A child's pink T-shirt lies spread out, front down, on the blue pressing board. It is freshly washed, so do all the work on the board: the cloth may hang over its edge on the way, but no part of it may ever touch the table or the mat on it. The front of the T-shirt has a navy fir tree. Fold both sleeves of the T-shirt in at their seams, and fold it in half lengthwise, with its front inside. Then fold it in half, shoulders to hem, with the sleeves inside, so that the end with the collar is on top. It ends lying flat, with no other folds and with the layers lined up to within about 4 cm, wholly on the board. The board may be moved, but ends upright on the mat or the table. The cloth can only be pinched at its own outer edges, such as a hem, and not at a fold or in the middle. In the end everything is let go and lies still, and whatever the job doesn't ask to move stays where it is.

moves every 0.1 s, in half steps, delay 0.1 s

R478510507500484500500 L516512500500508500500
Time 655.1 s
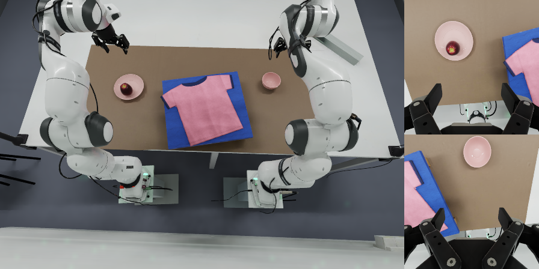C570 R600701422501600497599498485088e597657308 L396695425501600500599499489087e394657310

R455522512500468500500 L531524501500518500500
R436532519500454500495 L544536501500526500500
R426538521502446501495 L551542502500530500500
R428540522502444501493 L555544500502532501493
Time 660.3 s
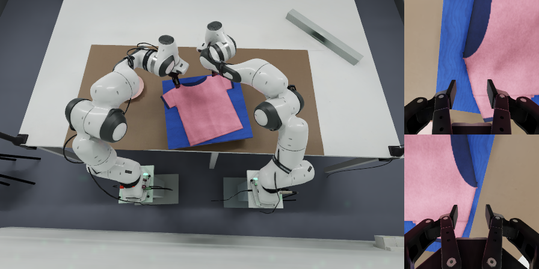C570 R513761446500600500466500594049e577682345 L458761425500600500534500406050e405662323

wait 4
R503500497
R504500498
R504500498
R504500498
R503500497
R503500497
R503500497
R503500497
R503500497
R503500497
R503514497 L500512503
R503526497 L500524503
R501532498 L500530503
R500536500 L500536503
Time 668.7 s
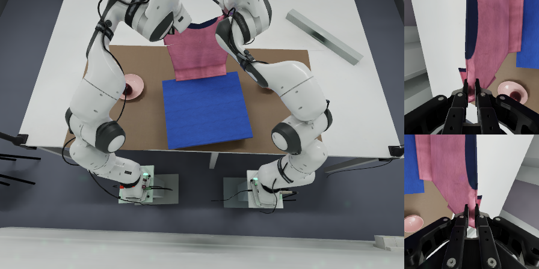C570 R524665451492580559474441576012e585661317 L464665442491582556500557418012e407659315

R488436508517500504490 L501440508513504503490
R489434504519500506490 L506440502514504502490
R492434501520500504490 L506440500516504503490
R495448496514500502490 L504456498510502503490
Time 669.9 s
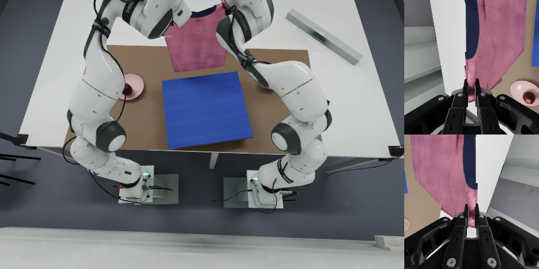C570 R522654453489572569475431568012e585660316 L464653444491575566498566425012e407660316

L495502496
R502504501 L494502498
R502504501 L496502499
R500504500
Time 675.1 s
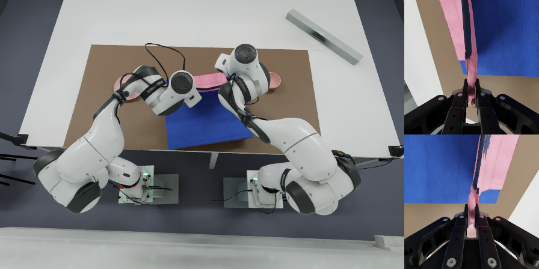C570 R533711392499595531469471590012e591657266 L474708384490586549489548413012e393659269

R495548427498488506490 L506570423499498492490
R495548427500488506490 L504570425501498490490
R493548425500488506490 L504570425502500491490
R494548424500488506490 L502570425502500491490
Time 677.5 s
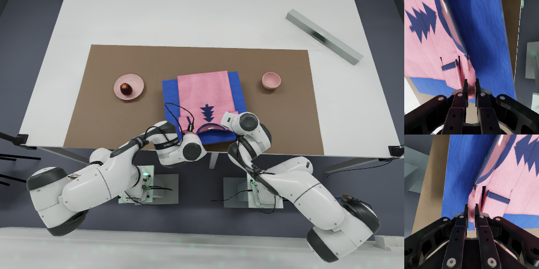C570 R541754351499596529463473589012e610675234 L480752342490586549484547414012e384666255

R475494471502492504490 L497520476501496490490
R474492475502494504490 L497518479501496490490
R474488478500494506490 L496512483501496490490
R474486481500494506490 L496510486501496490490
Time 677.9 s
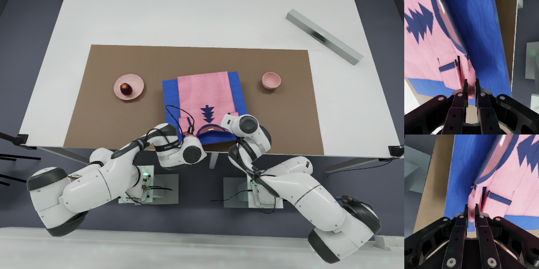C570 R541755349499596529462473588012e611675233 L480754340490586550483548414012e384666254

R473486482500494506490e502514486 L496506489499496489490
R473486482500494506490 L496506489499496489490
R475486483500494506490 L496506489498496490490
R479486487500494503490 L494504492501496493490
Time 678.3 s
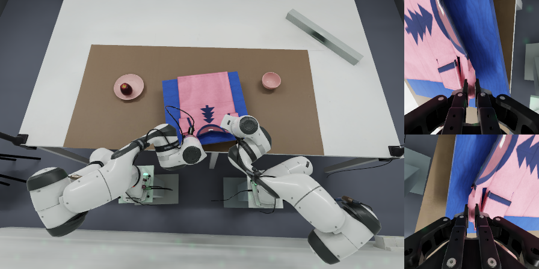C570 R540755348498596529463472589012e611676232 L481755339491587549484548413012e384666254

R487488491502494501490 L494498495
R491490495 L494496498
R495494496 L497496500
R497496497
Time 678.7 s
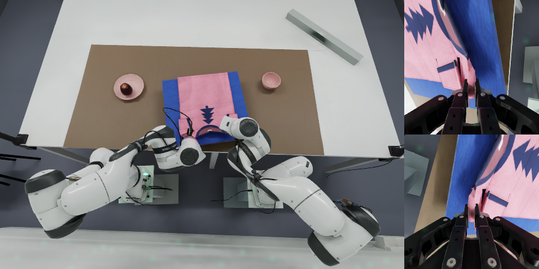C570 R538754347496595531461470587012e612678231 L480755338492586550487549414012e382667253

hold
hold
L503504500
L503504500
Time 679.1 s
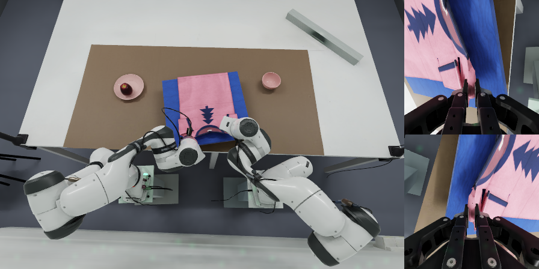C570 R538753347496595530461471587012e612678231 L479755338493586550487549414012e381667252

L503504500
L503504500
L503504500
L503504500
L503504500
L503504500
L503504500
L503502500
hold
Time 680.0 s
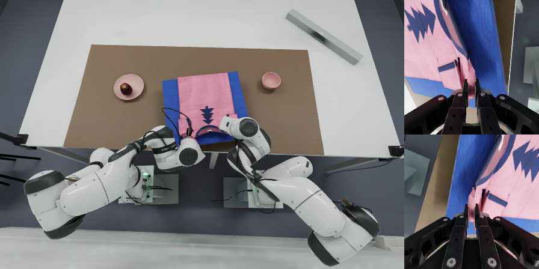C570 R538753346496595530461471587012e612678231 L479755338493586550487549414012e381667252

hold
L503498500
L503496500
L503496500
L503496500
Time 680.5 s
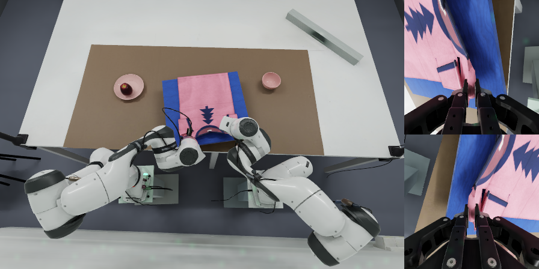C570 R538753346496595530461471587012e612678231 L479756338492587549487548413012e382667253

L503496500
hold
hold
hold
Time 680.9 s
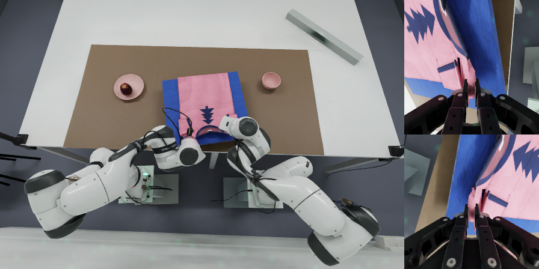C570 R538753347496595529461471587012e611678231 L480755338493587550487548413012e382667253

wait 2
R500500500500500500537 L499500502500500500538
R500500500500500500537 L499500502500500500538
R500500500500500500537 L499500502500500500538
R500500500500500500526 L499500502500500500526
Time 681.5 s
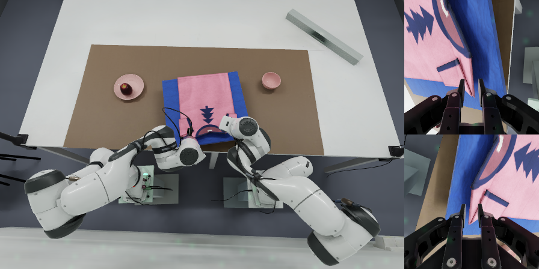C570 R538753347496595529461471587029e611678231 L480755338493587550487548413030e382667253

R500500500500500500514 L499500502500500500512
hold
hold
hold
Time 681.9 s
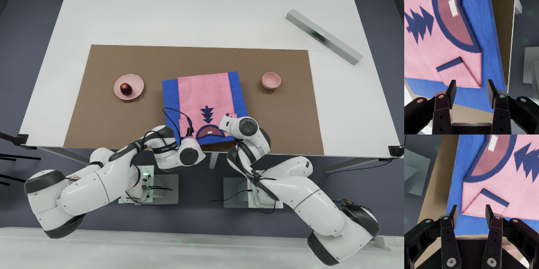C570 R538753347496595529461471587049e611678231 L480755338493587550487548413049e382667253

hold
hold
hold
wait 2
R507458498493500499489 L505462497493500499489
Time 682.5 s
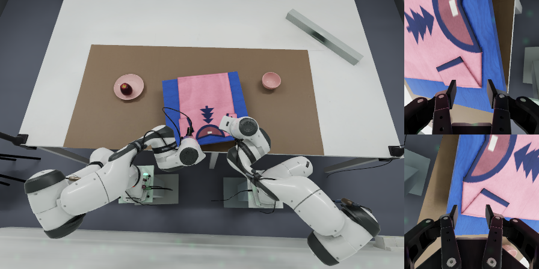C570 R538753347496595529461471587049e611677231 L480755338493587549487548413049e382667253

R513414498483500498489 L511424494483500498489
R529406506481498497487 L524422502481492494487
R541414520485498495500 L538436509481482491500
R546446526490498494500 L546470514485468490500
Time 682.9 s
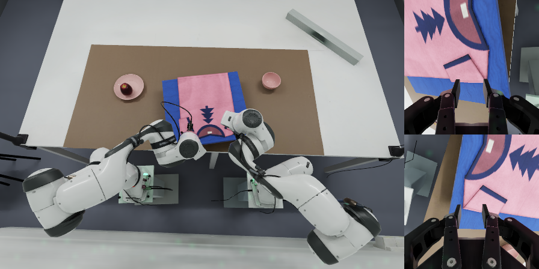C570 R539744346494597522462477590037e611677232 L481746340494589545489544411037e382666255

R543472524494498492500 L548494521485458490500
R541484522494498492500 L556508527486450488500
R541486522495498490500 L560510531486446488500
R544484522495496490500 L565512535486444488500
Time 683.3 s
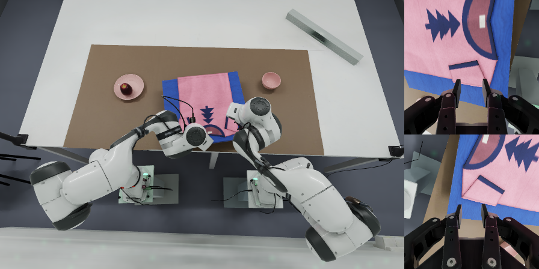C570 R544738349495598518462481591035e609675234 L486743345491591539509540409036e389663260

R546482524494496492500 L568510537486444488500
R550480525495496493505 L571510540488444487504
R552482526495498493505 L571508543489446488500
R554482526495498493505 L570508547491446489505
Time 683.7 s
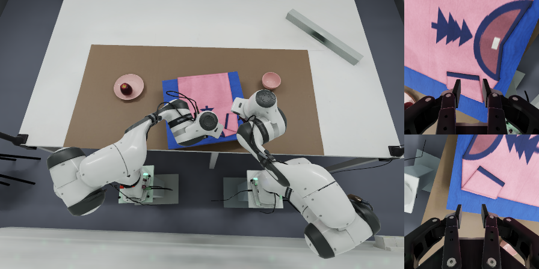C570 R550735352495599515462484591038e608673236 L495745352488594531536533413038e401659272

R556482527494498492500 L569506549492446491500
R556482527494496492500 L572506549491446489500
R555482529494496492500 L573506550491446489500
R555484529494496492500 L573506550489446488500
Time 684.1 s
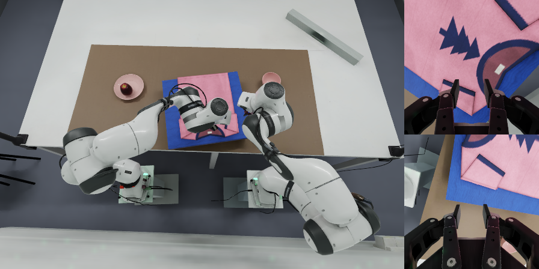C570 R557733356495599512462487591041e607671238 L503747360487596524560527425041e409657288

R555484529494496492500 L576508550490446487500
R555484529494496492500 L576508550490446487500
R556484527494498492500 L574506548490446487500
R556484527494498492505 L576504547489446488505
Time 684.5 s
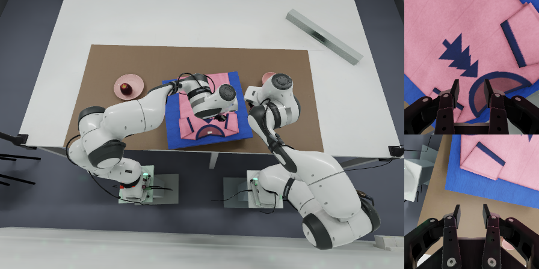C570 R563730360496599509462490592041e606669241 L512749369488598517580519443041e413659308

R554484526494496492505 L577504545491448489505
R553484524494496492506 L577504545491448489506
R552484526494496492500 L577504545494446489500
R552484526492496491500 L574502546494446489500
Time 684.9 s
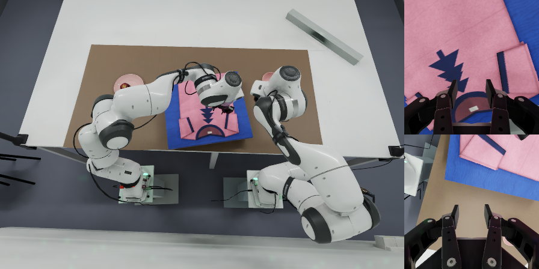C570 R570728364496600506462493592046e605666244 L521751376492599508593511466046e417665324

R550486525492496491500 L569500546494446489500
R550488525491496492500 L566498543494446489500
R549488523492496493500 L560498541494446489500
R556488527494496492500 L557500538497454492500
